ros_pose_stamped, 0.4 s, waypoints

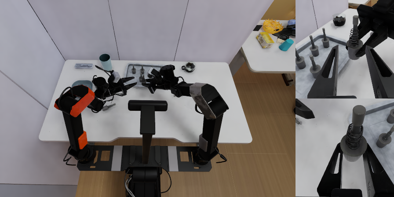R 363 4 131, 38 80 -46, 90 -43 0, 25. L 347 59 170, 44 -90 -2, -90 -44 1, 35. Camera -163 -8 873, 49 -1 -87, 1 -100 2
right_pose: {position: {x: 0.3628, y: 0.0038, z: 0.1314}, orientation: {x: -0.721, y: -0.457, z: -0.440, w: 0.277}}
right_gripper: {position: 0.0253}
left_pose: {position: {x: 0.3468, y: 0.0585, z: 0.1701}, orientation: {x: 0.606, y: -0.377, z: 0.593, w: 0.373}}
left_gripper: {position: 0.0352}

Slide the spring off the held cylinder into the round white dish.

right_pose: {position: {x: 0.3656, y: 0.0095, z: 0.1359}, orientation: {x: -0.715, y: -0.451, z: -0.451, w: 0.286}}
right_gripper: {position: 0.0135}
left_pose: {position: {x: 0.3497, y: 0.0494, z: 0.1696}, orientation: {x: 0.605, y: -0.378, z: 0.592, w: 0.374}}
left_gripper: {position: 0.0364}
